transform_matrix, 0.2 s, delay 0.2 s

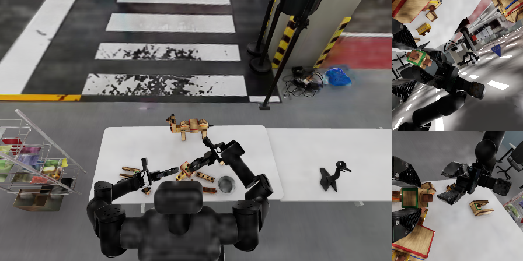R 416 -51 181, -20 82 -53, 81 -17 -57, 31. L 402 42 178, 20 -97 14, -51 2 86, 46. Camera -94 -38 1429, 53 -4 -85, -4 -100 2
right matrix: 0.556 0.807 -0.201 0.416 0.543 -0.170 0.822 -0.051 0.629 -0.566 -0.533 0.181; gripper: 0.031
left matrix: 0.840 -0.506 0.196 0.402 0.238 0.020 -0.971 0.042 0.488 0.862 0.137 0.178; gripper: 0.046

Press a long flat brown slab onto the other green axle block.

right matrix: 0.825 0.541 -0.165 0.414 0.227 -0.049 0.973 -0.033 0.518 -0.840 -0.163 0.185; gripper: 0.017
left matrix: 0.839 -0.506 0.197 0.402 0.239 0.019 -0.971 0.042 0.488 0.862 0.137 0.178
